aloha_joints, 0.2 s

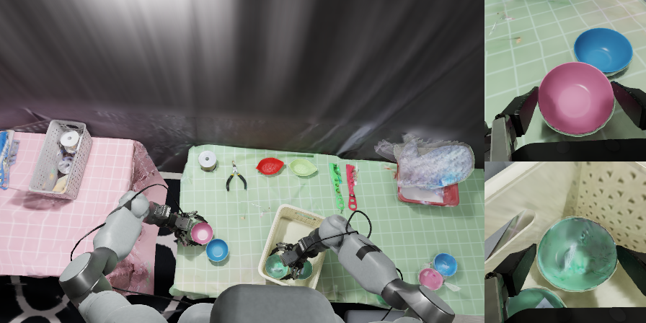R joints -45 54 -26 72 -13 15 -62, 240 -75 33, -29 55 -79, 89 46 0, 90. L joints 36 -53 25 -45 -8 -33 65, 347 194 37, -13 -71 -69, -98 17 1, 81. Camera 73 36 1485, 37 2 -93, 5 -100 0
[0.621, -0.926, 0.442, -0.789, -0.145, -0.577, 1.133, 0.81, -0.784, 0.944, -0.453, 1.262, -0.221, 0.264, -1.084, 0.89]

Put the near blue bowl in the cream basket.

[0.650, -0.851, 0.426, -0.956, -0.165, -0.483, 1.122, 0.60, -0.782, 0.893, -0.435, 1.333, -0.188, 0.237, -1.115, 0.89]
